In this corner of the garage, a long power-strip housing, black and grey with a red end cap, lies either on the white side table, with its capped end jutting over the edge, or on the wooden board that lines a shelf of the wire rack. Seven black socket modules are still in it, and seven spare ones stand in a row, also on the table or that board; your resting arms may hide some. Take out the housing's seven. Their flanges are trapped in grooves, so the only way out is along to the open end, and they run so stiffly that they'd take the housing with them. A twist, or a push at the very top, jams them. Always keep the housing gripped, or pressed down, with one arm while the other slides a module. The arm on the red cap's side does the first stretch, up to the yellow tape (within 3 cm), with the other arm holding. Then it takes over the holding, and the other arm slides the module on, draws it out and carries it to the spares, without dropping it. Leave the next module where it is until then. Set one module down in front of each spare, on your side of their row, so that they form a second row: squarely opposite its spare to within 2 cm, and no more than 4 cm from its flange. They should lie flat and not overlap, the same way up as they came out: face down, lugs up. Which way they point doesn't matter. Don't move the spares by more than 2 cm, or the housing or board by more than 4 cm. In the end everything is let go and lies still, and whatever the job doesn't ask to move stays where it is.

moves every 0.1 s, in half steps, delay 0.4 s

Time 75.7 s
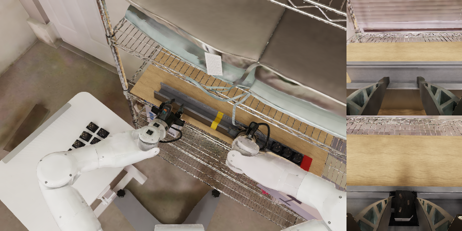C565 R579743349535571561587500451030e608661263 L510744379544539581588500452044e417690290

R446500532 L495530490494502503500
R447500530e471520546 L494530489494500503500
R442500533e469528548 L494530489493500505500
R445500530 L494530489493500505500
R454498526 L495530490493500505500
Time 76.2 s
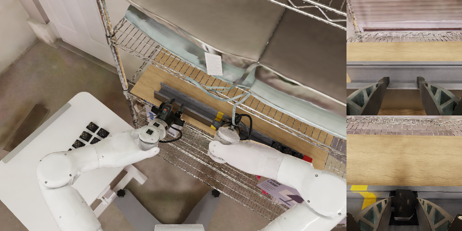C565 R565743357535571561587499451030e599662276 L510744379545539581588500452044e417690290

R460498523 L495530490494500503500
R476498514500502503519e489516517 L495530490494500503500
R493500505500502503519e505516507 L494530489493500505500
R495492487499500501511 L495520493493500505500
R488482475 L497510494493500505500
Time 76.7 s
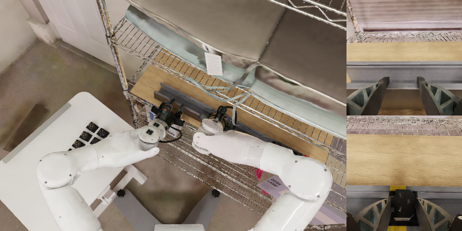C565 R552743364535571561587499451030e592665284 L510744379544539581588500452044e417689290

R483470460 L499490499494500503500
R482466448 L500470500
R512478451504500498500 L510462495497500500500
R545494457506500497500 L519464488496500502500
R565508459504502496500 L535480477489502506500
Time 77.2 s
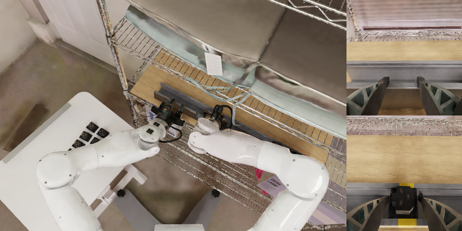C565 R550740360535571561587500450048e592665284 L509744379544542580588500452044e417688290

R565508462506500497500 L544486473485502508500
R566508461 L548490471485502508500e530496517
R537506474 L529492483493500505500e517506511
R536506476503500497493 L533496482490500505500
R551506471506500497493e532500453 L543500474485500508500
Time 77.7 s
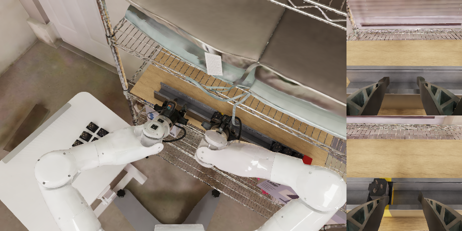C565 R560737350537567565587500450048e600663275 L515738375542550576588500452044e420684291

R565510462504502498500e543506436 L558490469485502508500
R537504477 L532492483492500506500
R537508474501500499500 L535494483493500505500
R553506470503498497500 L547498476489500506500
R558510464503500497500e541528432 L560494471490502505500e549504518
